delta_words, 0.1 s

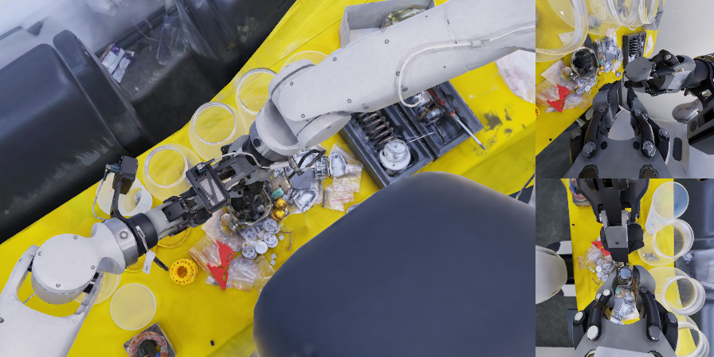R -76 777 123, -53 77 -35, -54 0 84, 22. L -104 763 99, 70 54 47, 45 -84 30, 10. Camera 979, 0 98 17, 100 0 0

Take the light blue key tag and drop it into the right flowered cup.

R right 0 tipaway 0 close 22 L right 4 down 5 away 2 tipaway 0 open 1
